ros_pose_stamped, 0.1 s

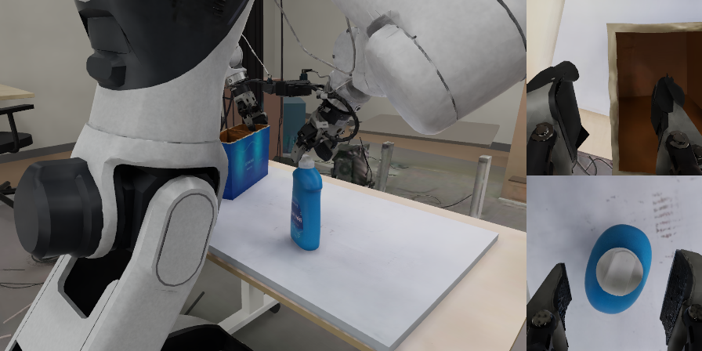R 204 -121 197, 8 57 -82, 99 -14 0, 63. L 463 288 157, 14 -42 -90, -95 -32 0, 45. Camera -399 -588 416, 67 66 -33, 70 -71 0
right_pose: {position: {x: 0.2039, y: -0.1210, z: 0.1971}, orientation: {x: -0.720, y: -0.625, z: -0.228, w: 0.197}}
right_gripper: {position: 0.0633}
left_pose: {position: {x: 0.4629, y: 0.2878, z: 0.1571}, orientation: {x: 0.791, y: -0.568, z: 0.185, w: 0.132}}
left_gripper: {position: 0.0453}

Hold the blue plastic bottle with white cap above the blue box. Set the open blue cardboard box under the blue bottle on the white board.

right_pose: {position: {x: 0.2048, y: -0.1186, z: 0.1910}, orientation: {x: -0.721, y: -0.624, z: -0.228, w: 0.198}}
right_gripper: {position: 0.0624}
left_pose: {position: {x: 0.4628, y: 0.2902, z: 0.1412}, orientation: {x: 0.792, y: -0.567, z: 0.185, w: 0.132}}
left_gripper: {position: 0.0452}
